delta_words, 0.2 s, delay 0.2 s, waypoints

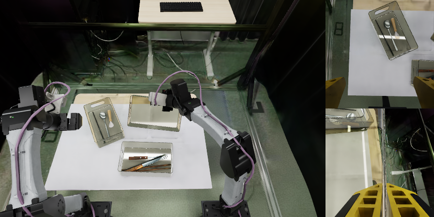R -5 726 566, -62 55 56, 11 -65 75, 3. L -367 640 375, -1 88 48, 100 -2 5, 94. Camera 959, 2 82 57, 100 -3 0

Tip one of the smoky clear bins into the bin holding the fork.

R right 40 down 80 away 40 tipnear 31 cw 9 tipleft 2 close 3 L right 0
